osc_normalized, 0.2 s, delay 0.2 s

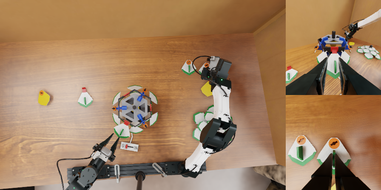R 530 -415 40, 49 -6 -87, -16 -99 -2, 5. L 196 90 230, 80 -58 -16, -58 -81 2, 26. Camera 271 -28 1115, 12 -2 -99, -4 -100 1

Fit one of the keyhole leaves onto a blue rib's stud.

[-0.212, 0.175, 0.113, -0.035, -0.078, 0.240, 1.00, 0.130, 0.003, 0.092, 0.170, 0.136, -0.197, 0.20]
